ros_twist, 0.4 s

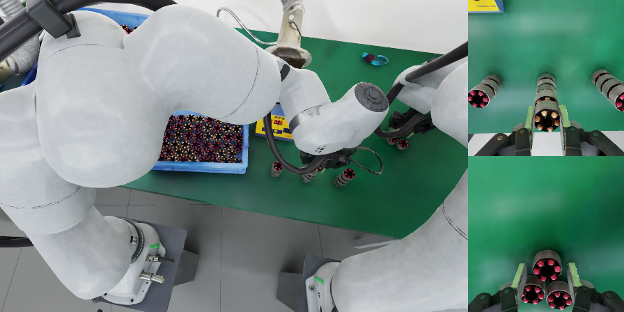R 552 -508 21, -2 -1 -100, -8 -100 1, 55. L 319 -193 112, -1 1 -100, 1 -100 -1, 34. Camera -2 -3 831, 40 8 -91, 19 -98 0

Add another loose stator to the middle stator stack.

right_twist: {linear: {x: 0.000, y: 0.001, z: 0.000}, angular: {x: 0.00, y: 0.00, z: 0.00}}
right_gripper: {position: 0.055}
left_twist: {linear: {x: -0.001, y: 0.001, z: -0.001}, angular: {x: 0.00, y: 0.00, z: 0.00}}
left_gripper: {position: 0.000}
